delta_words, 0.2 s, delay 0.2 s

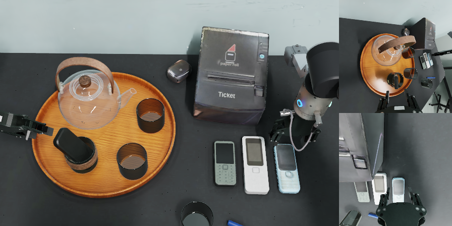R 258 786 440, 0 100 3, 100 0 -3, 52. L -258 711 417, 61 78 15, 79 -56 -27, 45. Camera 848, 0 84 54, 100 0 0

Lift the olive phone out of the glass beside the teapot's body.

R right 0 close 1 L right 18 down 22 away 4 ccw 1 tipleft 1 close 1
